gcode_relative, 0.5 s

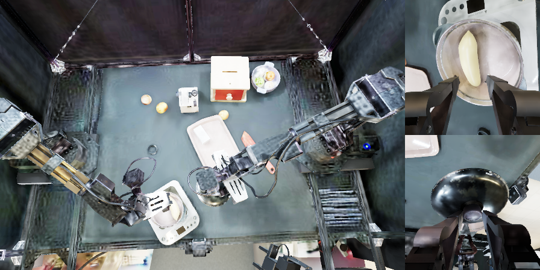R -154 -59 175, -17 44 -88, -94 -34 2, 26. L -195 111 101, 18 -35 -92, -25 88 -39, 31. Camera -284 -14 951, 36 -1 -93, -5 -100 0

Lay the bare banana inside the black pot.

T1 G91 G1 X0.0 Y0.0 Z0.0 A0.0 B0.0 C0.0 S11.6
T2 G91 G1 X84.1 Y68.7 Z28.1 A14.2 B7.5 C-0.8 S32.7
